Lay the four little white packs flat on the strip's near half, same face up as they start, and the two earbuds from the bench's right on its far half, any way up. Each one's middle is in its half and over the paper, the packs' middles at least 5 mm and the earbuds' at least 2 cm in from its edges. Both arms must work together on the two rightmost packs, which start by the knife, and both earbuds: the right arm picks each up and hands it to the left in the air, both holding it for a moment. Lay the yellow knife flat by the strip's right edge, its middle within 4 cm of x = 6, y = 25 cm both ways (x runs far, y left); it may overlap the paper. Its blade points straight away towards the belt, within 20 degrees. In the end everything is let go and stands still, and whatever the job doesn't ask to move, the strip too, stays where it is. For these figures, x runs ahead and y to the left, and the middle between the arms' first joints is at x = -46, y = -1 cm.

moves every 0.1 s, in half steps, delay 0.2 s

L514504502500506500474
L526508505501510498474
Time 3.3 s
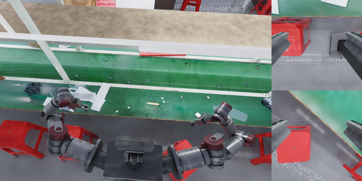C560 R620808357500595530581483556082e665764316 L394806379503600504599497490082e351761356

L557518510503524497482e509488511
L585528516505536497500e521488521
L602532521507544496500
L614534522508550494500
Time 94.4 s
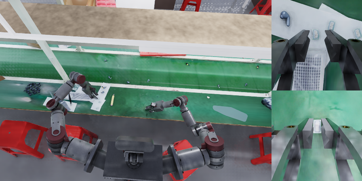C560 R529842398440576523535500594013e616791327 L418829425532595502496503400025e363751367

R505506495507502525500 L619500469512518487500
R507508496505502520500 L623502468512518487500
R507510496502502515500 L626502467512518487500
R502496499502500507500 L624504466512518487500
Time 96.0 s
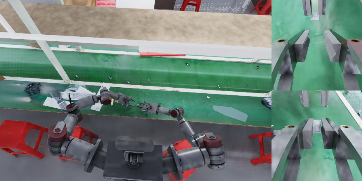C560 R508830403426550546534468589013e613799313 L499830404560580509467535412025e390766367

hold
hold
hold
hold
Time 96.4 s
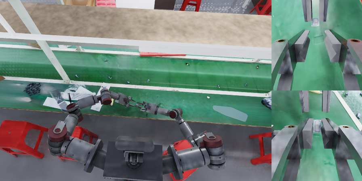C560 R507830403426549546533467588013e611800313 L499830404560580509467535412025e391766367

L511508499
L523516500
L525518499
L523518498
L513512499
L504502499
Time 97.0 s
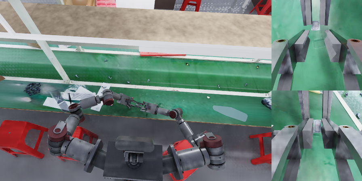C560 R507830403426549546533467588013e611800313 L504834405560580509467534412025e394767367

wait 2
L502498499
L506496500
L504498499500500500483
L502500499500500500483
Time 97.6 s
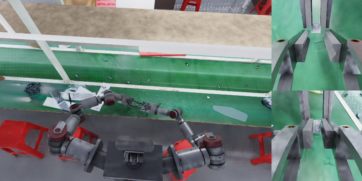C560 R507830403426549546533467588013e611800313 L505834404560580509467534412025e395767367

L500500500500500500490
hold
hold
hold
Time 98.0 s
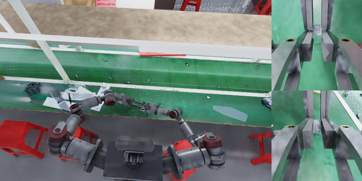C560 R507830403426549546533467588013e611800313 L505834405560579509467535412013e395767367

L500500500500500500506
hold
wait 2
R500498500500500500524
R501500498500500500523
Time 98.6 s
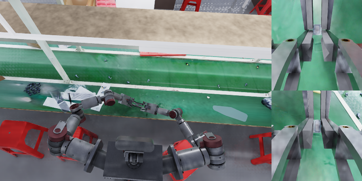C560 R507830403426549546533467588013e611800313 L505834405560579509467535412013e395767367

R500500500500500500516
hold
hold
hold
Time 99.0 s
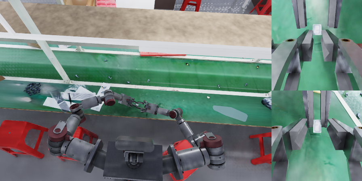C560 R507831403426549546533467588034e612800312 L505834405560580509467535412013e395767367

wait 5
R510494493 L485500508
R523486486 L470500519
R543476475 L442500521497498503500
R557464466 L422498519495498503500
R560466465 L393498518491496504500
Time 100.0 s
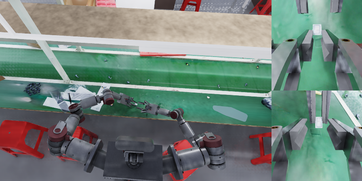C560 R510828401426549546533467588034e614800311 L501834406559580509467534412013e392766367

R559468467 L371498509488494507500
R542480477 L362498509487494509500
R527488485 L360498508487494509500
R512494493 L360498508487494509500
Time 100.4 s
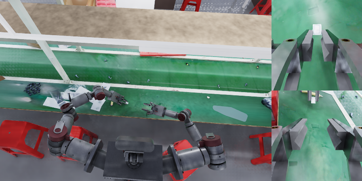C560 R522820394426549546533466588034e624799307 L475833409555583503467525409013e377764366

R504500499 L361498506487494509500
L361496506485494508500
L361496506485494508500
L363496507488492507500
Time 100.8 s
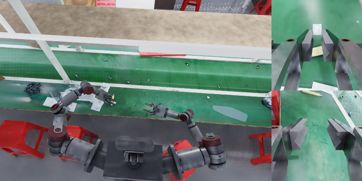C560 R523819393426549546533466588034e626799305 L446833410550587496468514406013e363760363

L365496508488492507500
L384502507490494507500
L407506505492496506500
L437512503493496502500
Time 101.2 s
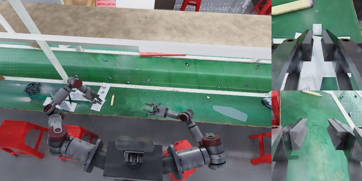C560 R523819393426549546533466588034e626799305 L422833410545589491471505404013e356756361

L460516503496496501500e504508499
L477524502
L486530498
L492530498
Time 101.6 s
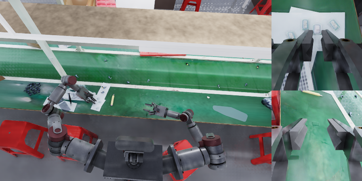C560 R523819393426549546533466588034e626799305 L410835412544589488473501404013e355755361

L498526499498500501500
L500516500
L502504501
hold
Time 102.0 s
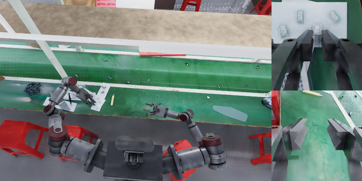C560 R523819393426549546533466588034e626799305 L408841411544589487473500404013e356757361

hold
L500500500500500500514
L500500500500500500512
L500500500500500500508
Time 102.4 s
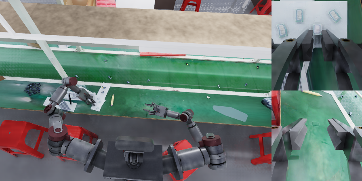C560 R523819393426549546533466588034e626799305 L408841411544589487473499404016e357758361

hold
hold
hold
hold
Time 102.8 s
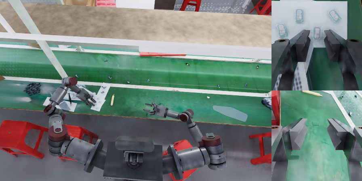C560 R523819393426549546533466588034e626799305 L408841411544589487473499404024e356757361

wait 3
L500488500
L500474500
L499450502
L499430502
L501428502
L499434502
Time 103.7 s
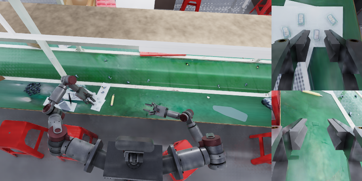C560 R523819393426549546533466588034e626799305 L408833411543589487473499404024e355754361

L499452504
L499470504
L502486501
L502494501
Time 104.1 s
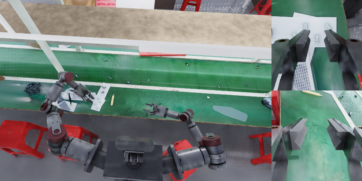C560 R523819393426549546533466588034e626799305 L408823411543589487473499404024e354751362

hold
hold
hold
hold
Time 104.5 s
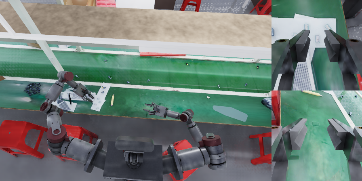C560 R523819393426549546533466588034e626799305 L408822411543589487473499404024e354750362

hold
hold
hold
hold
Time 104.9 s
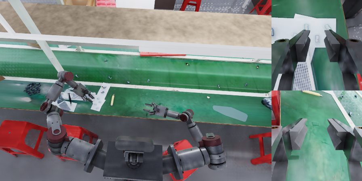C560 R523819393426549546533466588034e626799305 L408822411543589487473499404024e354750362

hold
hold
hold
hold
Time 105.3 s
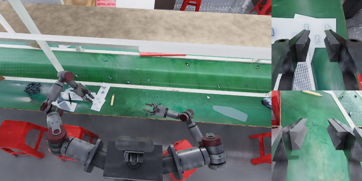C560 R523819393426549546533466588034e626799305 L408822411543589487473499404024e354750362

hold
hold
hold
hold
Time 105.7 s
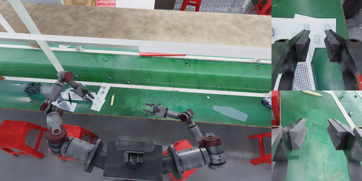C560 R523819393426549546533466588034e626799305 L408822411543589487473499404024e354750362

done
